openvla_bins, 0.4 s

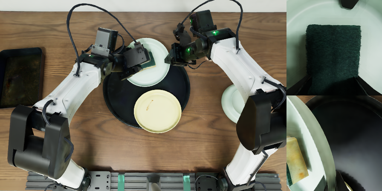R 92 -131 739, -57 10 81, 82 -2 57, 8. L -19 -118 733, 60 -11 79, 31 94 -10, 42. Camera 788, 0 -32 -95

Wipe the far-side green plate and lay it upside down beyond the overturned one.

129 128 128 129 128 128 0 120 117 128 174 111 123 0
